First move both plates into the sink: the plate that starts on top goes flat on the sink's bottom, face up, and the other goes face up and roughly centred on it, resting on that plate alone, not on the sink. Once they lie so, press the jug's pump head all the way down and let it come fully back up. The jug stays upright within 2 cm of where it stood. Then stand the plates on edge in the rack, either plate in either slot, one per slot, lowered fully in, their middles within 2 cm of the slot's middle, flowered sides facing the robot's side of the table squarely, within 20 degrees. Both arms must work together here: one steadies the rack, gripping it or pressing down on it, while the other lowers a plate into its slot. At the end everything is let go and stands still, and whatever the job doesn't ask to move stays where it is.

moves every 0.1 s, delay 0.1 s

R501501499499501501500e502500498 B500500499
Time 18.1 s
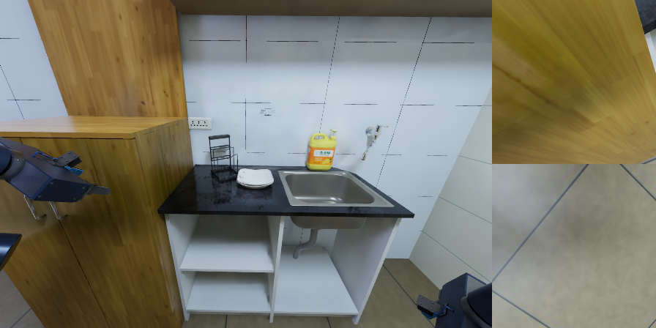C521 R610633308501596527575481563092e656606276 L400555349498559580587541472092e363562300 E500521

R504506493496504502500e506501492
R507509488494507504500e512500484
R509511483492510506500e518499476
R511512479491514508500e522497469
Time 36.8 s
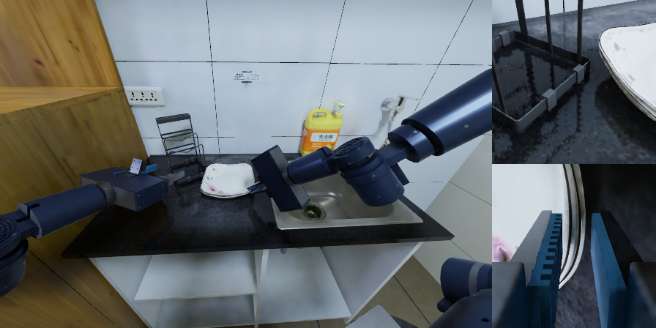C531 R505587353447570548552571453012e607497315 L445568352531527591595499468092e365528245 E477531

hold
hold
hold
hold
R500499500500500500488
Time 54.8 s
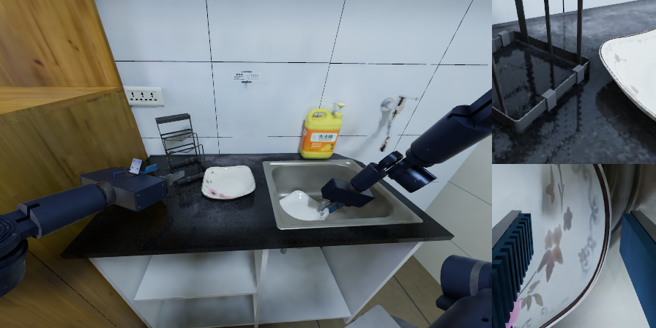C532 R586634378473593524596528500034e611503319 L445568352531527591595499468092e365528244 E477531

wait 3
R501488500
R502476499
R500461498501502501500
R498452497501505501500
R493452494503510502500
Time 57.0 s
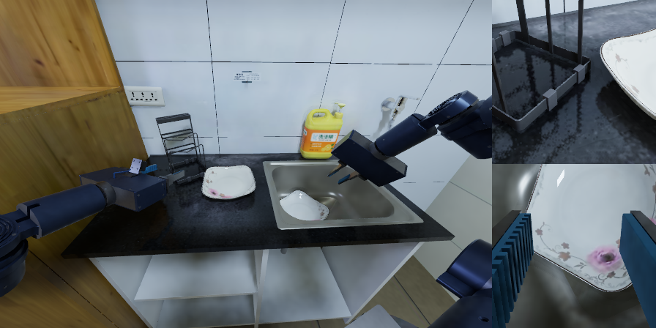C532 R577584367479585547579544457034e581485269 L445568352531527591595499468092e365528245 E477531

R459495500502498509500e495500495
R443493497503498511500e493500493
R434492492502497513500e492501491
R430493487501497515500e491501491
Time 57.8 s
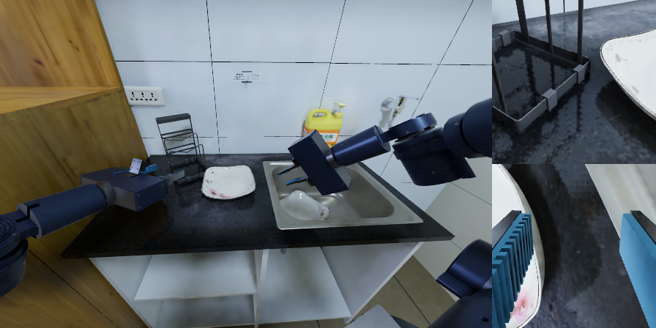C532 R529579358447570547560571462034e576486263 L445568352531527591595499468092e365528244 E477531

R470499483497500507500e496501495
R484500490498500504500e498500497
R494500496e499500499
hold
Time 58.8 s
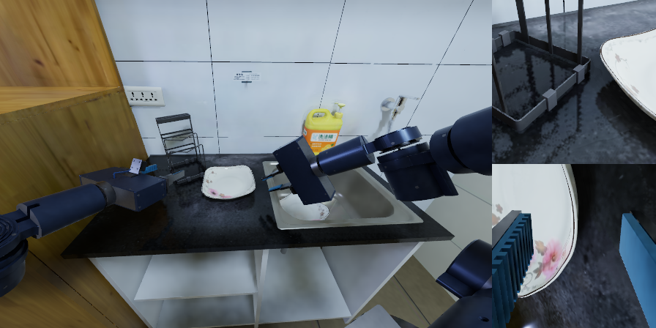C532 R517580352441567545554574459034e571487263 L445568352531527591595499468092e365528245 E477531

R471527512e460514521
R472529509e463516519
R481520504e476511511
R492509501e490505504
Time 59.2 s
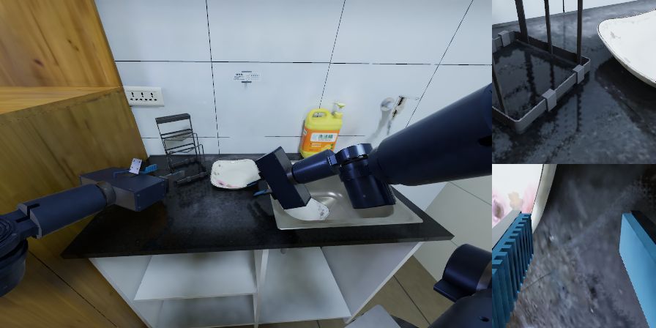C532 R506590357441567545554574459034e558492270 L445568352531527591595499468092e365528244 E477531

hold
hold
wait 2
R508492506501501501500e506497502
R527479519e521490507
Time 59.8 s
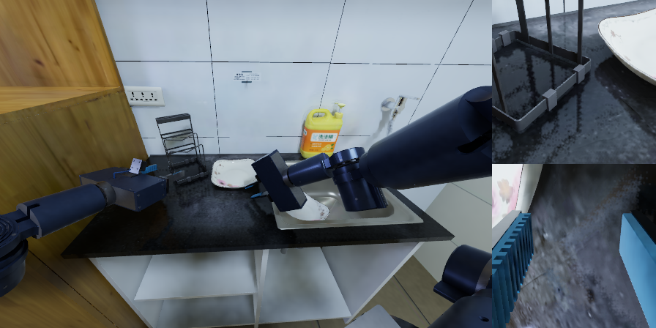C532 R505592357441567545554574459034e557493271 L445568352531527591595499468092e365528244 E477531

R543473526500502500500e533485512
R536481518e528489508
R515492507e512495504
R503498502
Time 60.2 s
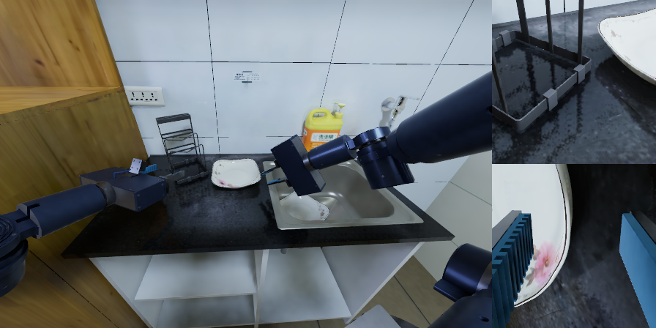C532 R519584365442567546553574459034e565489275 L445568352531527591595499468092e365528245 E477531

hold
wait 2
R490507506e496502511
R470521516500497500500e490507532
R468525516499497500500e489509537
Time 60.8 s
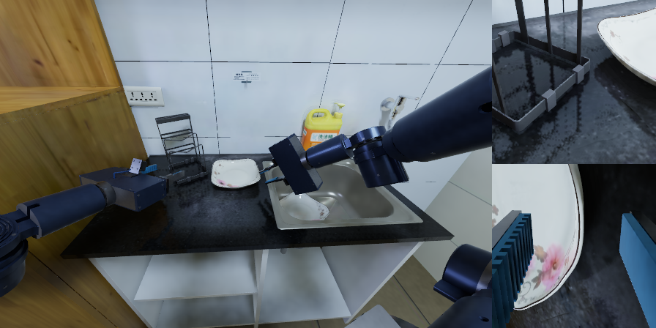C532 R514585368441567546553575460034e565489277 L445568352531527591595499468092e365528244 E477531

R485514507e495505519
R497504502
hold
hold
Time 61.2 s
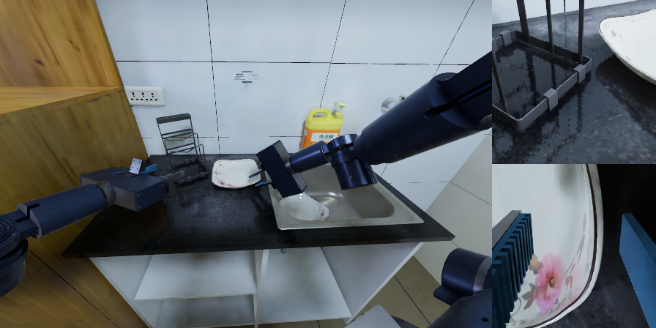C532 R508591370440567543554574460034e562492286 L445568352531527591595499468092e365528244 E477531

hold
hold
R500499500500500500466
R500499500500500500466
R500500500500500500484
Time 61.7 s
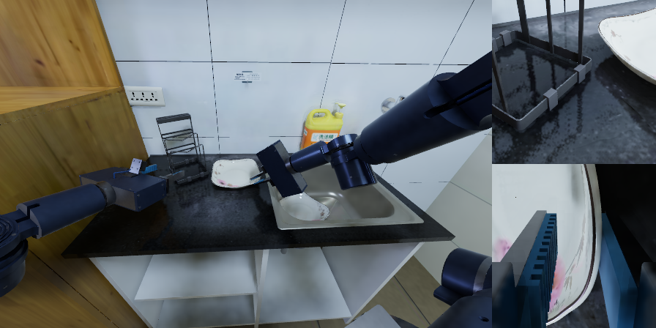C532 R508591370440567544554574460010e562492286 L445568352531527591595499468092e365528244 E477531

hold
hold
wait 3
R502489499
R503478497
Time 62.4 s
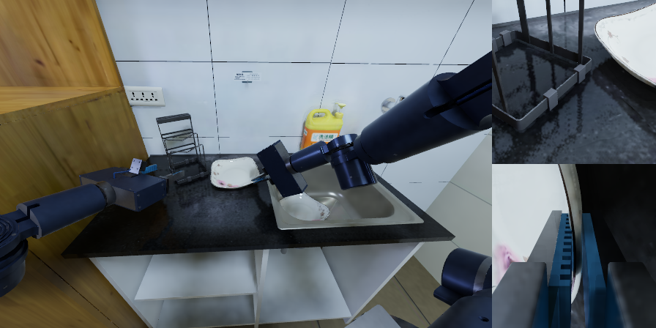C532 R509590370441568544555573460004e564491285 L445568352531527591595499468092e365528244 E477531

R505463497
R506455496
R506457496
R505459496
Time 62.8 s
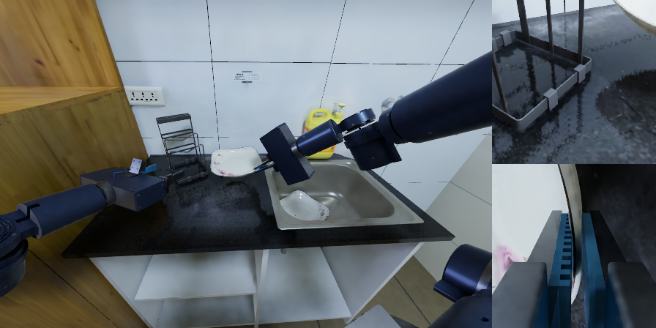C532 R510575369441568543554573459004e572487278 L445568352531527591595499468092e365528244 E477531

R503478498
R501494500
hold
hold
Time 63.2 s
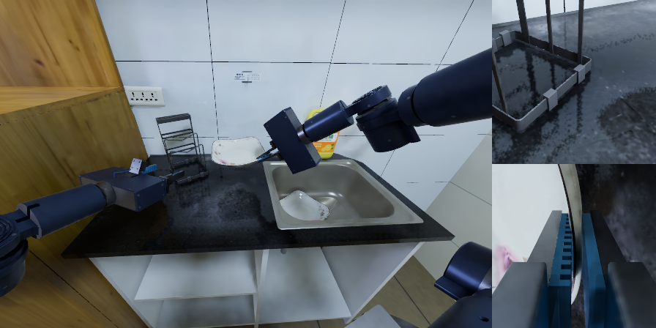C532 R512567368441567544554574460004e575486273 L445568352531527591595499468092e365528244 E477531

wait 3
R499499500e500500500
R498499502e503499502
R497499505502500501496e508498506
R495498507503500502496e512497509
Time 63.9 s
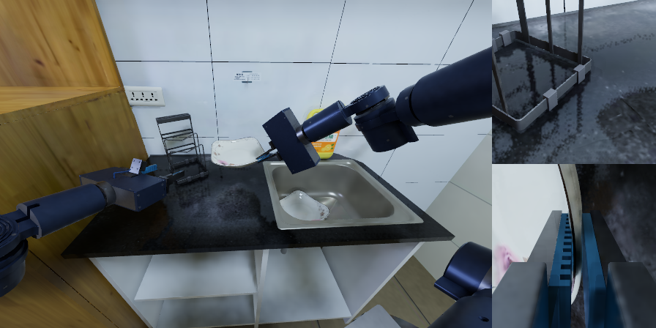C532 R511567369441567544555574461004e575486274 L445568352531527591595499468092e365528244 E477531

R495497508502501503496e515497513
R495497510502501504496e519497516
R496496512502502504496e522498519
R498496513502503503496e525499520
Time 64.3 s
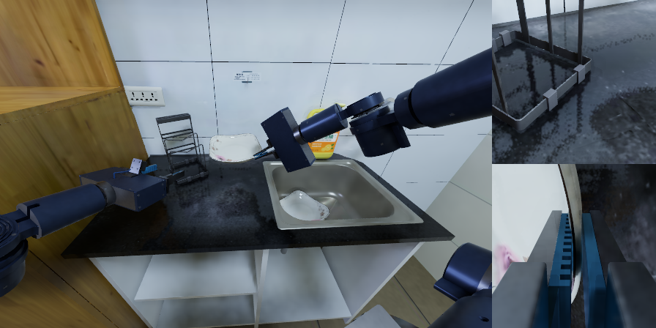C532 R509566373438563547551578463004e582485280 L445568352531527591595499468092e365528244 E477531

R500496514502504503496e529500523
R504495515502505503496e532502524
R508496514501505502496e534504525
R513498513499506502496e536507525
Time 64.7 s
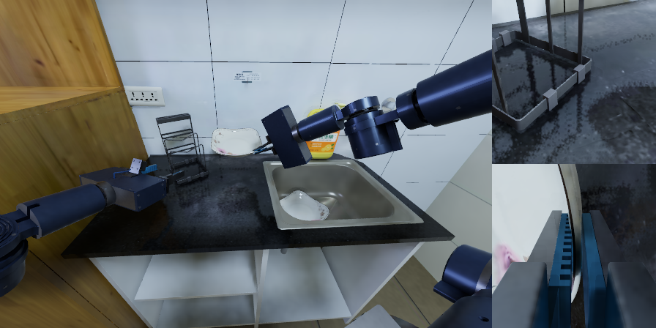C532 R509564379439559553546581464004e595485289 L445568352531527591595499468092e365528244 E477531

R518499513498506501496e539510525
R523501511496507500496e543514525
R529504508495507498496e542516522
R532504504494506498496e543519519
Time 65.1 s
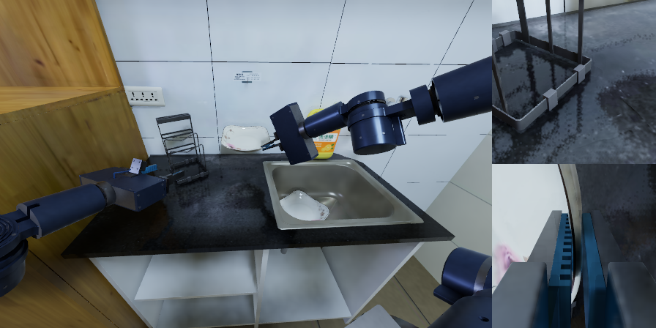C532 R518564384444560557543580457004e612490299 L445568352531527591595499468092e365528244 E477531

R537506502492505497496e542522516
R540508498491504496496e542524514
R542508492490503497496e542527510
R544511488490501496496e540528506
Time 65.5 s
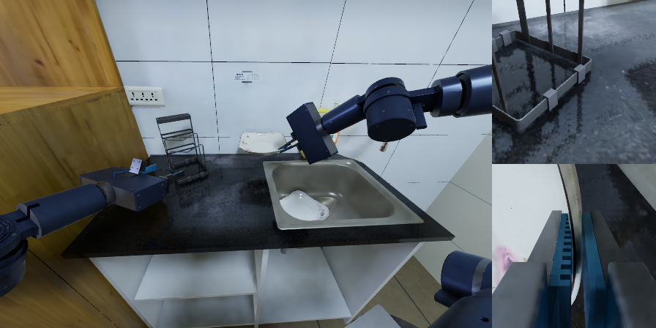C532 R534567383452570553544571446004e630500306 L445568352531527591595499468092e365528244 E477531

R544511484490500496496e538529503
R545511481490499496496e535529500
R545509478490497496496e534529496
R544508476490496497496e531529494
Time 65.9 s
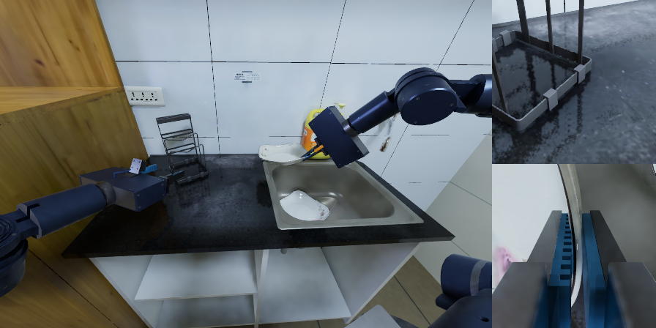C532 R553571376456580541550560438004e646512307 L445568352531527591595499468092e364528244 E477531

R542508475491496497496e528527492
R540507474492495498496e525525489
R537507474492495498496e521523488
R533504476493496499496e518520489
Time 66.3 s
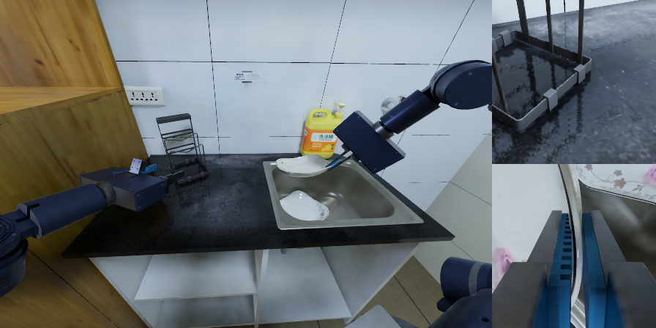C532 R571574365457586528558550435004e657523303 L445568352531527591595499468092e364528244 E477531

R529503478495496499496e515518489
R524503481496496499496e512515489
R519503484497496499496e509512491
R514502489498498500496e507508493
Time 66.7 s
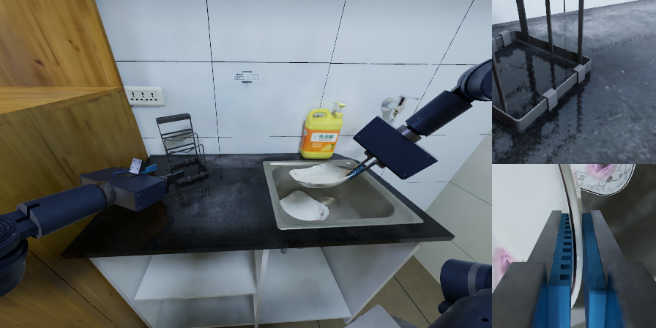C532 R583575356457588519563544436004e663530299 L445568352531527591595499468092e364528244 E477531

R508500494e504505496
R503499498e501501499
hold
hold
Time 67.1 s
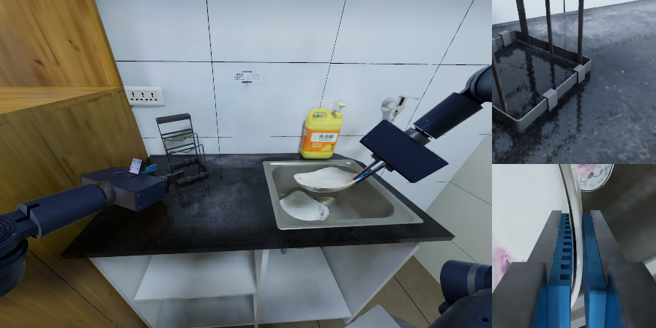C532 R586576354457589516563543436004e665533297 L445568352531527591595499468092e364528244 E477531

hold
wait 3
R500505504500500499496e498498503
R499520514501501497496e497498506
R498537524502502495496e495498511
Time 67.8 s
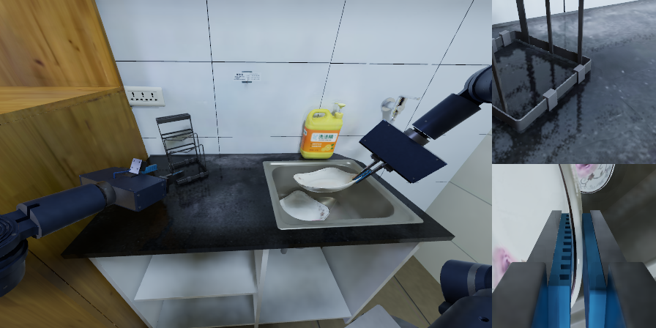C532 R586578356457589517563543436004e665532298 L445568352531527591595499468092e364528244 E477531

R496551528503502493496e493498514
R496558524504500493496e492499516
R494559517504497494496e493501515
R492554509504495495496e493502515
